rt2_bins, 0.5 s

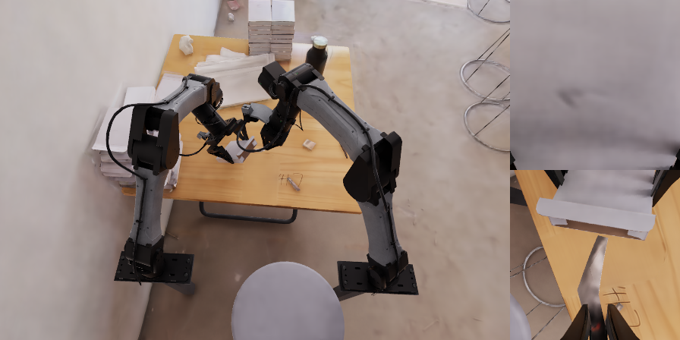R 322 7 173, -9 29 -95, 92 -34 -19, 13. L 351 98 89, -37 -62 -69, 87 -50 -2, 86. Camera -143 26 867, 48 2 -88, 4 -100 0

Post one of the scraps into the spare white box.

0 129 130 126 128 128 128 232 128 128 128 128 128 128 38
